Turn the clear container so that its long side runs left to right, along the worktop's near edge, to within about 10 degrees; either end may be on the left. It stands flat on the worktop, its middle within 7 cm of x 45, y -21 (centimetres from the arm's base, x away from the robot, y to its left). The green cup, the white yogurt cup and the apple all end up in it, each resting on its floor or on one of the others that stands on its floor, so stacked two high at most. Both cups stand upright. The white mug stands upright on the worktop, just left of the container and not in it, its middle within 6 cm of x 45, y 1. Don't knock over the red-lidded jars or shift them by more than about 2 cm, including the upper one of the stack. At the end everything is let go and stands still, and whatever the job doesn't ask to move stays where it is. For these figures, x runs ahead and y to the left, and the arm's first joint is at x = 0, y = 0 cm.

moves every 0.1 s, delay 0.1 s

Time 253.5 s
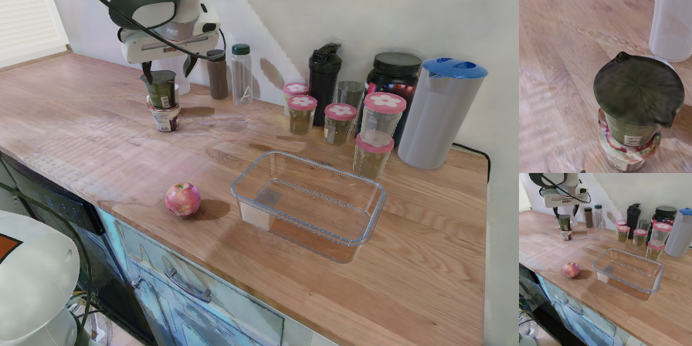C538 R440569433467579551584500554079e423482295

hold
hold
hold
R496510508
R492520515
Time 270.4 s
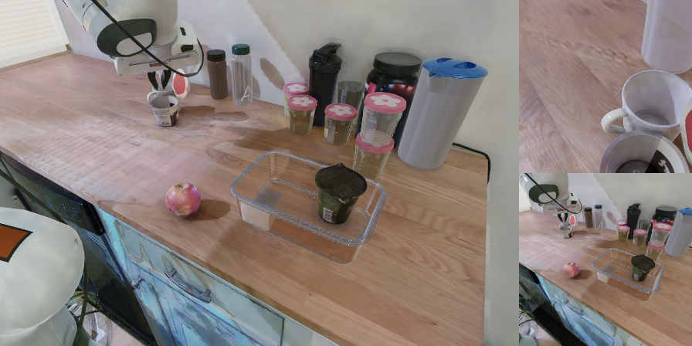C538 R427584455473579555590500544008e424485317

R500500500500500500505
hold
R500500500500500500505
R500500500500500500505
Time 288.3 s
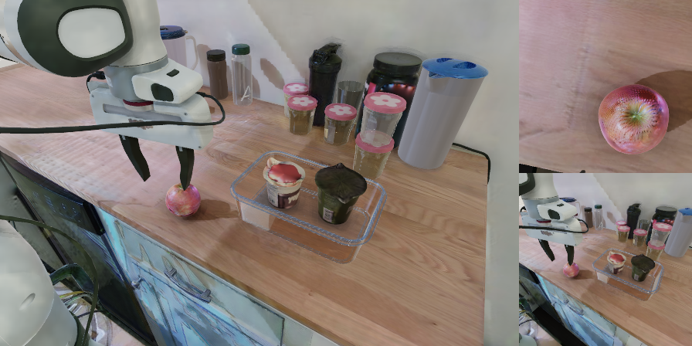C538 R454591357501600500594500467079e392496259

R505524522
R504521516
R502521511
R501522506
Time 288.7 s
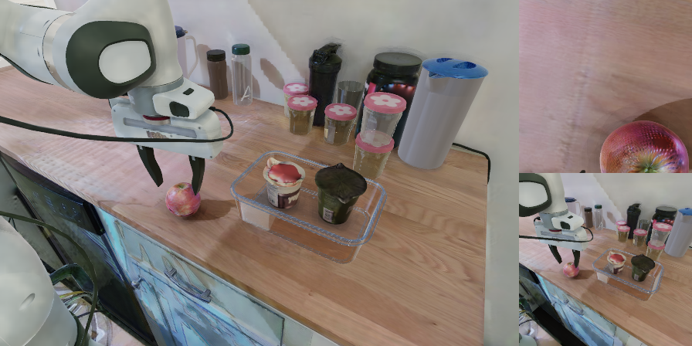C538 R456601365500600500594500467079e400488270

R500523503
R500520501
R500517501
R500508501500500500495
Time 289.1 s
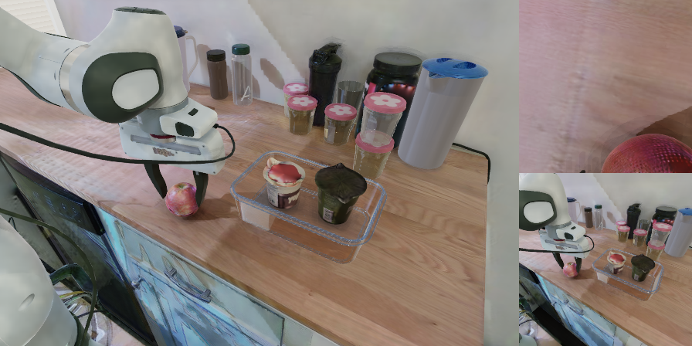C538 R456610366500600500594500467079e404485277

R500503501500500500495
R500499501500501500490
R500499500500501500490
R499500500500500500490
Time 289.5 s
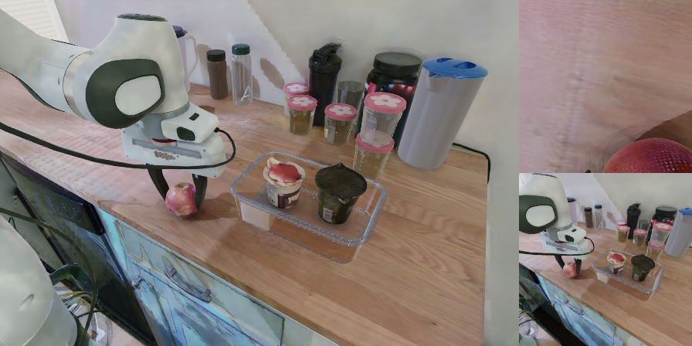C538 R456611366500600500594500467071e405485278

R499500500500500500490
R499500500500500500490
R500500500500500501495
R500500500500500500495
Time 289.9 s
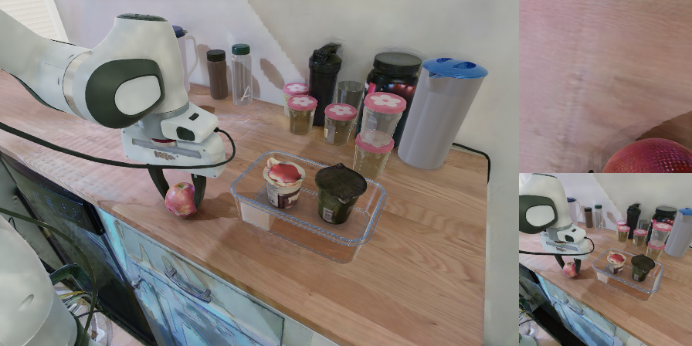C538 R456611366500600500594500467069e404485278

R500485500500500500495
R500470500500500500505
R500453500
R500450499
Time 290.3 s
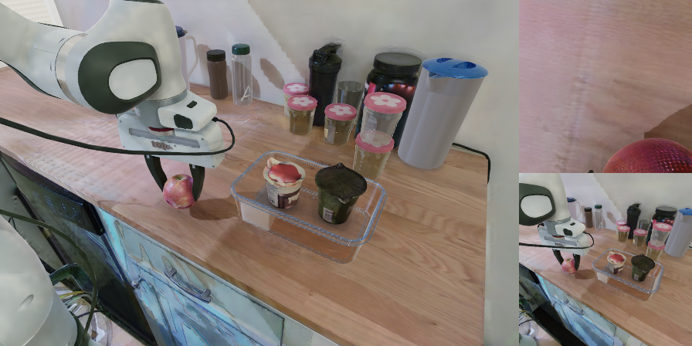C538 R456603366500600500594500467069e401487274

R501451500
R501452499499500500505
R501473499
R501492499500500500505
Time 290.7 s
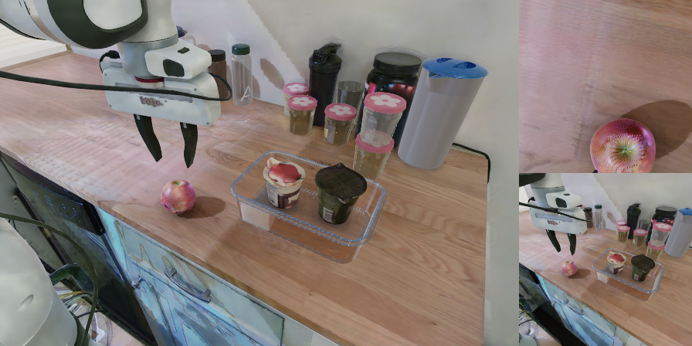C538 R456584366500600500594500467062e396491266

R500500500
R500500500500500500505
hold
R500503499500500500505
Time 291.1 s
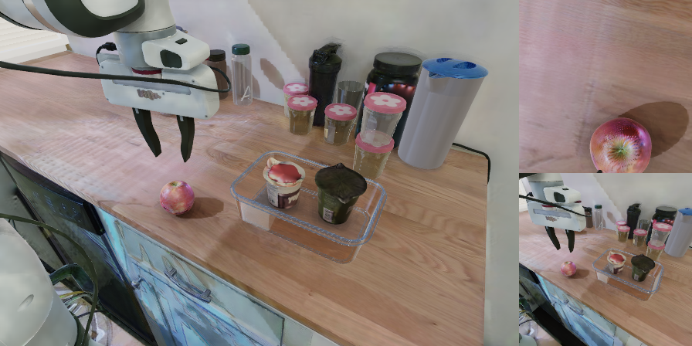C538 R456582366500600500594500467056e395491265

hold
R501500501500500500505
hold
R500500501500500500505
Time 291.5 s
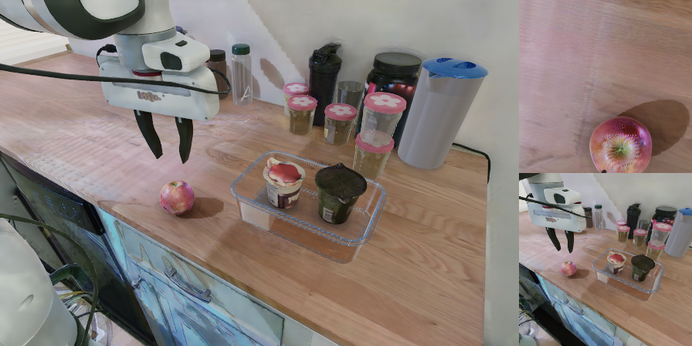C538 R456583366500600500594500467051e395491265

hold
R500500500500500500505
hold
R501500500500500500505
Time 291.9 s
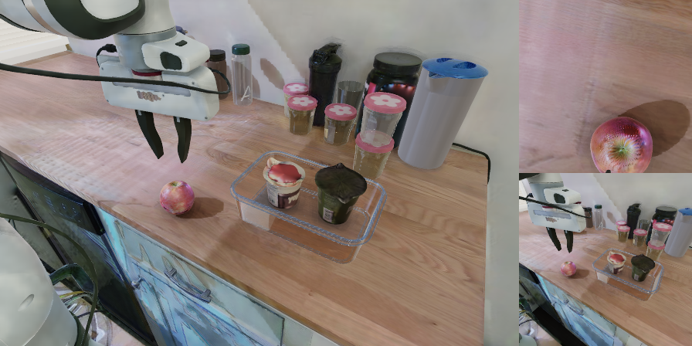C538 R456583366500600500594500467045e395491265

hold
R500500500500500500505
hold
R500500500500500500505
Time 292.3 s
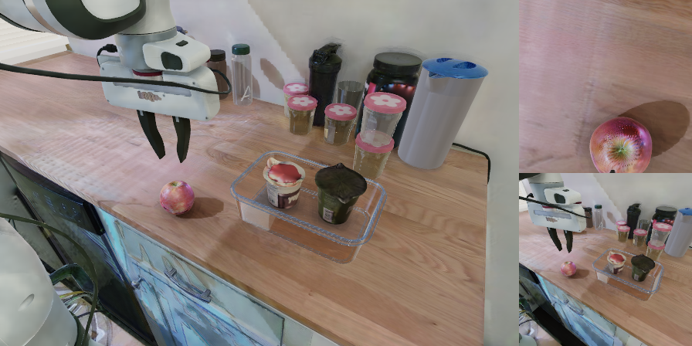C538 R456583366500600500594500467039e396491265

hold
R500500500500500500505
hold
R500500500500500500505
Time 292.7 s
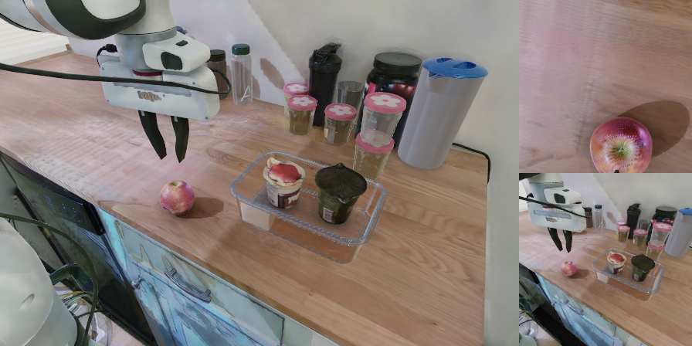C538 R456583366500600500594500467034e396491265

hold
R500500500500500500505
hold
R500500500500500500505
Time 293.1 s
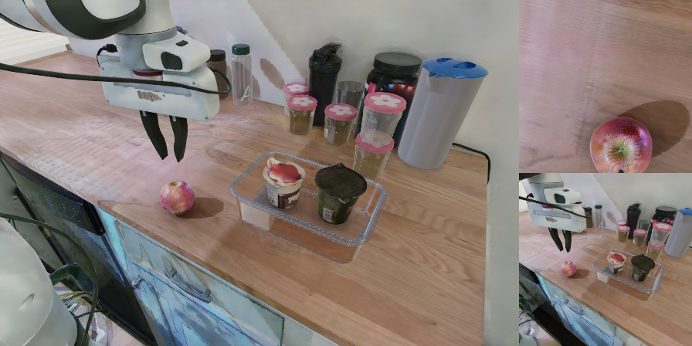C538 R456583366500600500594500467028e396491265

hold
R500500500500500500505
hold
R500500500500500500505
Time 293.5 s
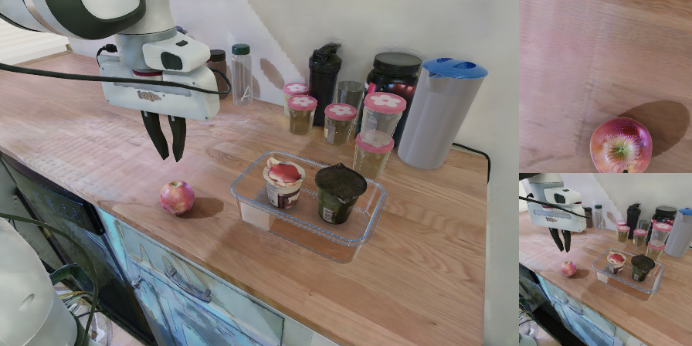C538 R456583366500600500594500467022e396491265

hold
R500500500500500500505
hold
R500500500500500500505
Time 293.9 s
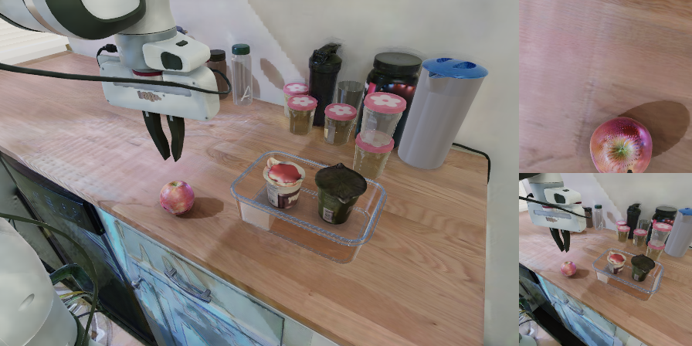C538 R456583366500600500594500467017e396491265

hold
R500500500500500500505
hold
R500500500500500500505
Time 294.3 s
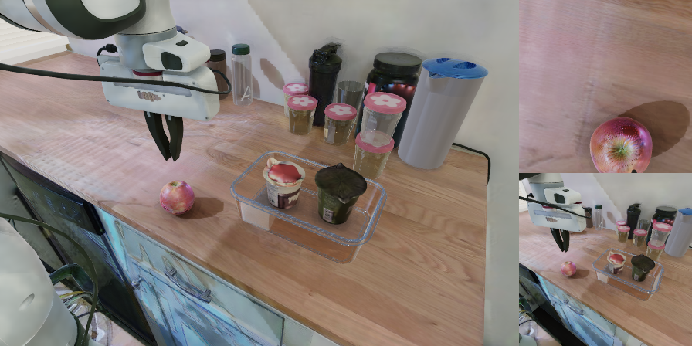C538 R456583366500600500594500467011e396491265

hold
R500500500500500500505
hold
R500500500500500500505
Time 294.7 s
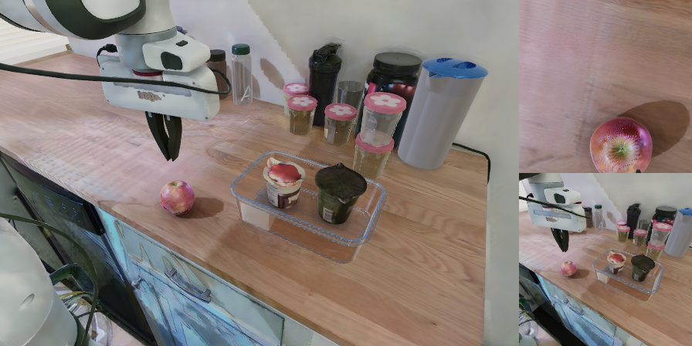C538 R456583366500600500594500467005e396491265

hold
R500500500500500500505
hold
R500500500500500500505
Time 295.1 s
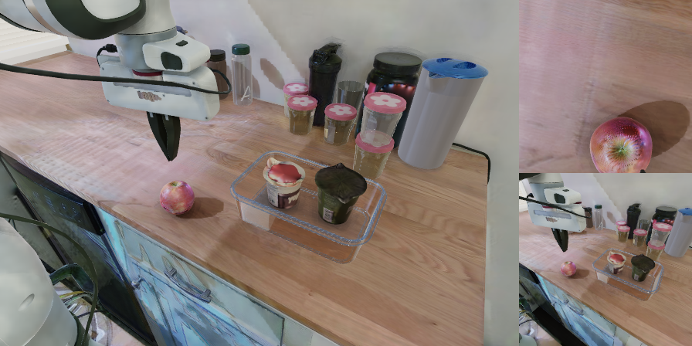C538 R456583366500600500594500467000e396491265

hold
R499506501500500500540
R498512501500500500540
R497516502500500500540
R496515503500500500540
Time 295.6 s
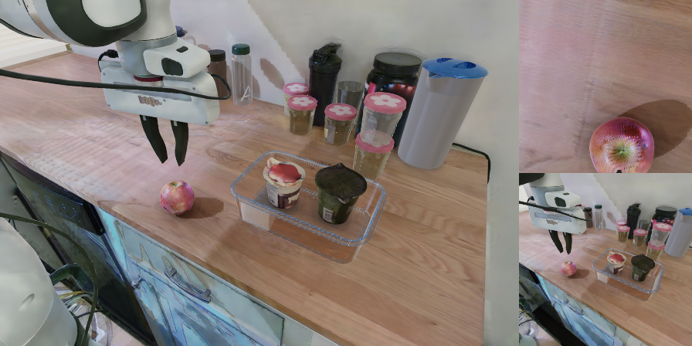C538 R455586366500600499594500467038e396491266

R496513504500500500535
R496514504501500500519
R497515503501500500506
R496515502
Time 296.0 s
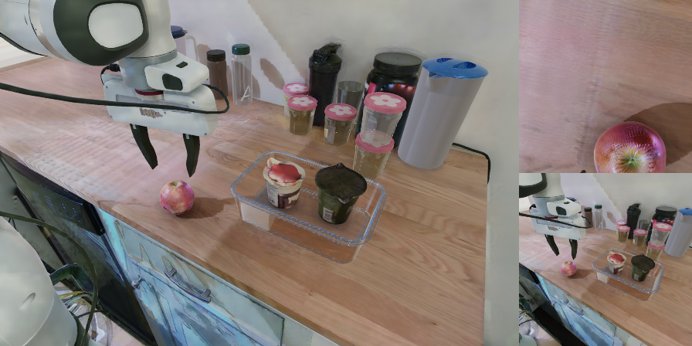C538 R454591367500600500594500467079e397489268

R496514503
R497514503
R498518502
R498523501
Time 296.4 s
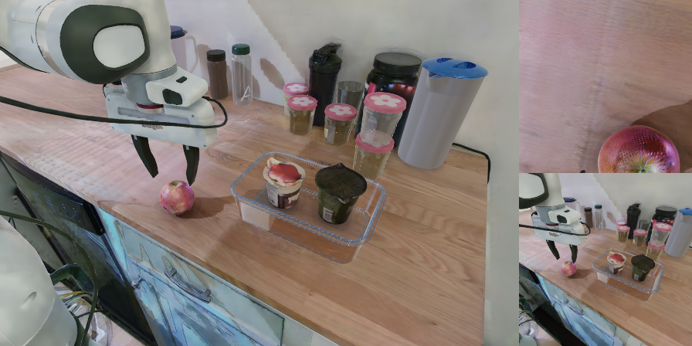C538 R453597367500600500594500467079e399488270

R499526502
R499526502
R500522502
R499519501
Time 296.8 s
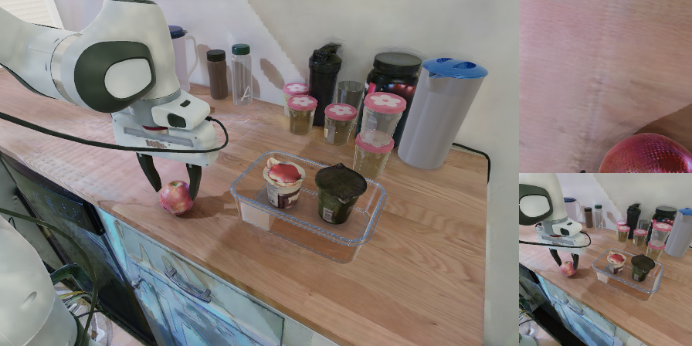C538 R453608368500600500594500467079e403486276

R500510501500501500492
R500503500500501500492
R500499501500500500484
R499499500500500500484
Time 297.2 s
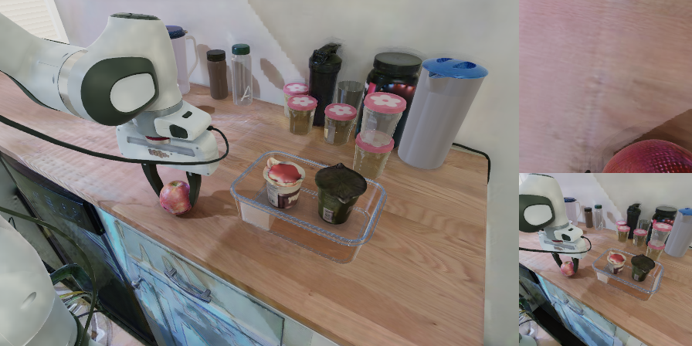C538 R453611368500600500594500466071e405485279

R499500500500500500484
R500500500500500500492
R500500500500500500492
R500490500500500500492
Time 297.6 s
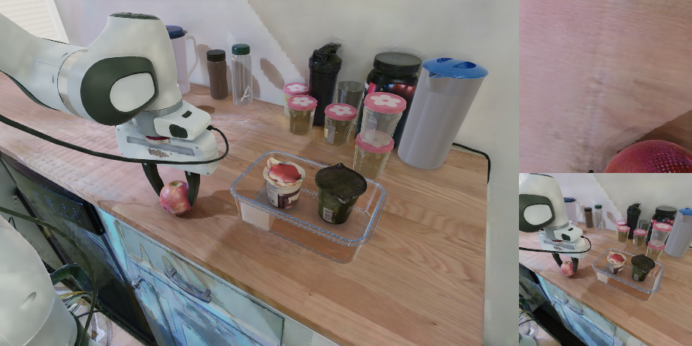C538 R453611368500600500594500467069e404485278

R500480500
R500469500
R500467499
R500464499
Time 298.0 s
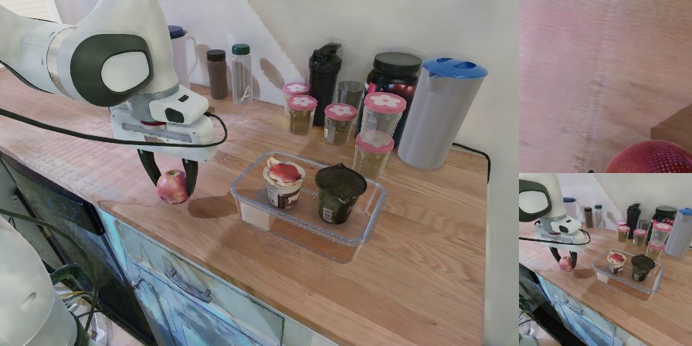C538 R453603368501600500594499466069e401487273

R500462500
R501460500
R501461500
R501477499
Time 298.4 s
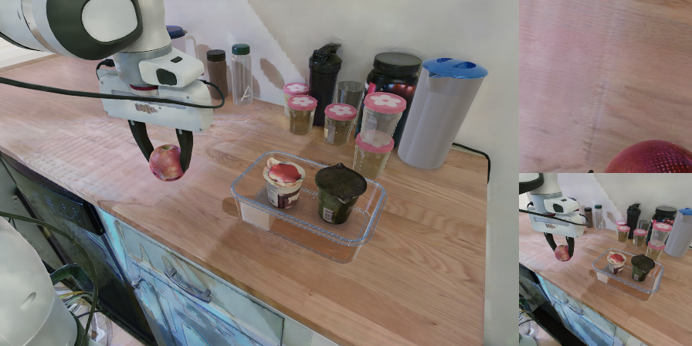C538 R453587368500600500594500466069e396490267

R501493499
R502504499
R503501501
R502498501
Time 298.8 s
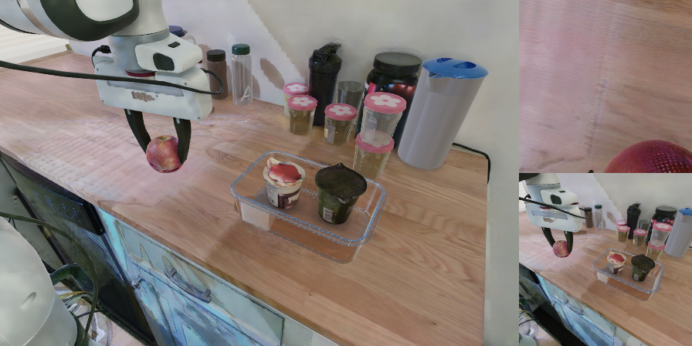C538 R452584368500600500594500466069e396491265

hold
hold
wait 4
R511499502e503496507
R543495504501502501490e512488525
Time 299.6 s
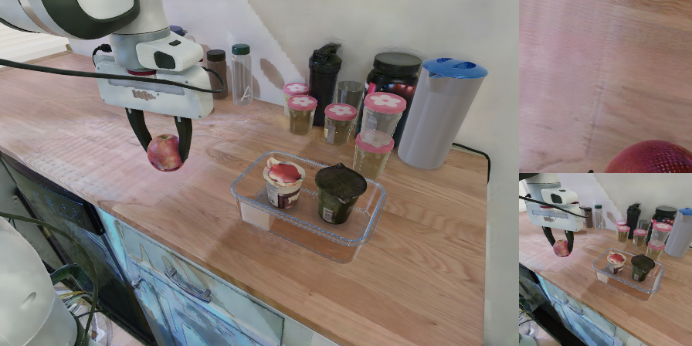C538 R453583368500600500594499467069e397490267

R586492500502505502490e525479546
R621494485501507502490e539477558
R627500467499507500490e548482554
R607505458498506499490e545490539
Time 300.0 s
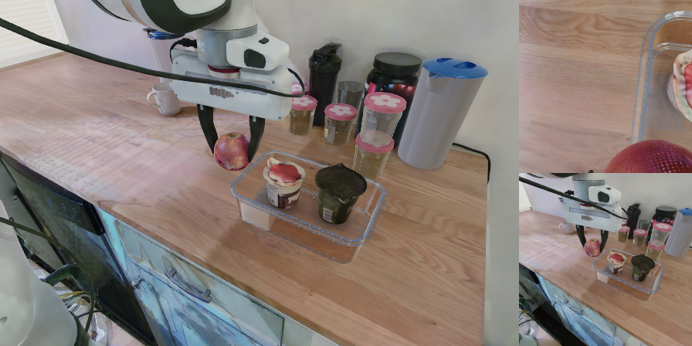C538 R491581363499600501591502459069e407484282

R565504466499504499490e529496520
R522501487e509499506
R498498502
R495498503
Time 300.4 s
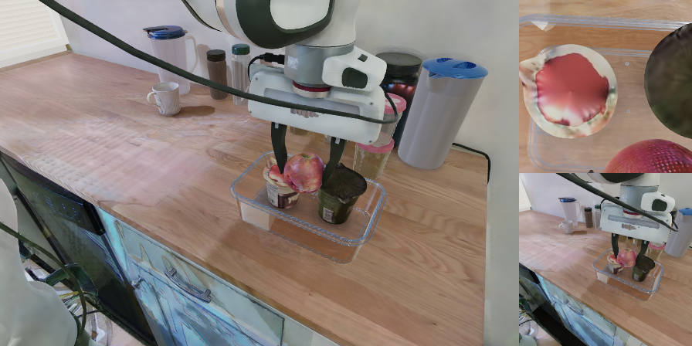C538 R515583352500600500589500454069e419482291

hold
hold
hold
hold
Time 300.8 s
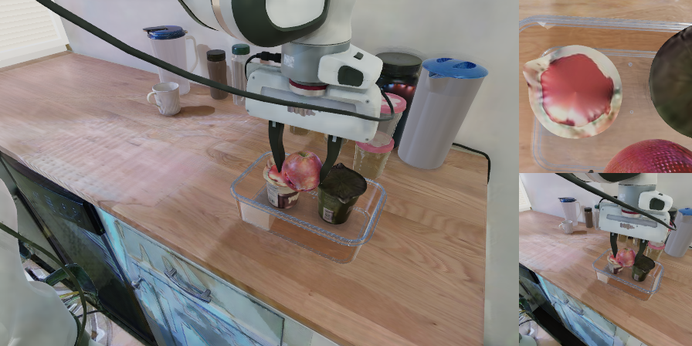C538 R515583353500600500589500454069e418482291

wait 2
R500513501
R500527501
R501537501
R502535501
R502530501
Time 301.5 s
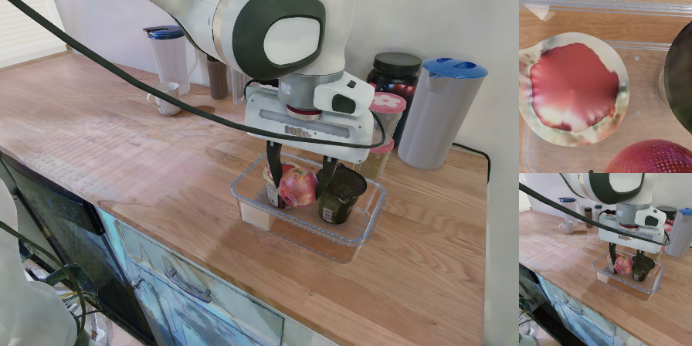C538 R514594353499600500589500454069e421482294

R501531500
R501530500
R502527501
R502519501
